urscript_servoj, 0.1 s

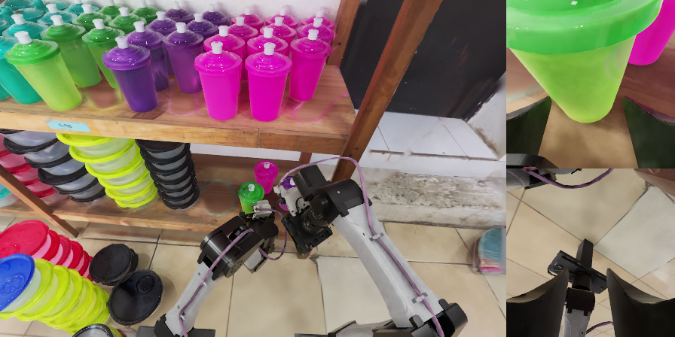R joints 25 84 91 -86 -5 -10, 215 -119 226, 13 17 -98, 59 -81 -6, 45. L joints -42 135 54 75 -58 -3, 442 30 22, 96 29 -6, 28 -96 -5, 87. Camera -55 33 849, 66 0 -75, 4 -100 3
servoj([0.4349, 1.4704, 1.5885, -1.4982, -0.0940, -0.1794]) # right
rq_move(124) # right
servoj([-0.7250, 2.3613, 0.9430, 1.3008, -1.0150, -0.0458]) # left
rq_move(1) # left

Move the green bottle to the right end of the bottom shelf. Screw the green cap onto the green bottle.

servoj([-0.8307, 2.1303, 0.8437, 0.9559, -1.1156, -0.2597]) # left
rq_move(0) # left
